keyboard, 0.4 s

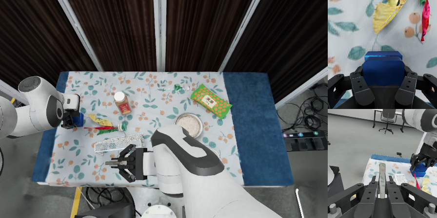R -167 683 79, -92 39 4, -2 -15 99, 8. L -425 846 304, 1 100 -1, 9 -1 -100, 59. Camera 880, 1 92 39, 100 -1 0

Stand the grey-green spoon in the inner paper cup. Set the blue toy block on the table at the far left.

R> x8 L> x40
